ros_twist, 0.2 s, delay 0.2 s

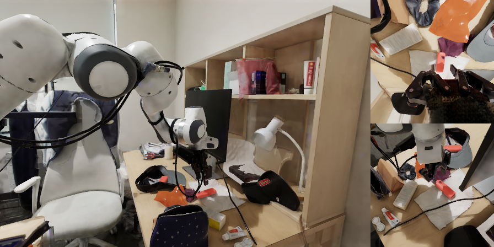R 731 125 91, 19 2 -98, 5 100 3, 55. Camera 226 -487 469, 55 83 -14, 84 -55 2

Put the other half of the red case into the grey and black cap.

twist: {linear: {x: 0.021, y: 0.015, z: -0.018}, angular: {x: 0.00, y: -0.01, z: 0.00}}
gripper: {position: 0.055}
